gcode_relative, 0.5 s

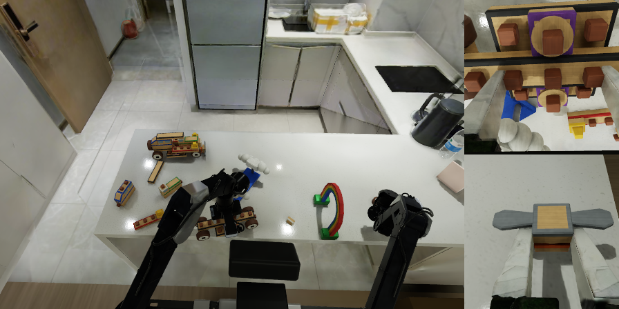R 383 -685 51, 9 -96 -26, -100 -9 -1, 31. L 325 82 97, 1 1 -100, -28 96 0, 77. Camera -76 50 957, 64 2 -77, 4 -100 1

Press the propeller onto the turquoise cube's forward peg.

T1 G91 G1 X-12.3 Y-10.5 Z-31.5 A-0.3 B-0.2 C-3.3 S0.0
T2 G91 G1 X0.0 Y0.0 Z0.0 A0.0 B0.0 C0.0 S35.9
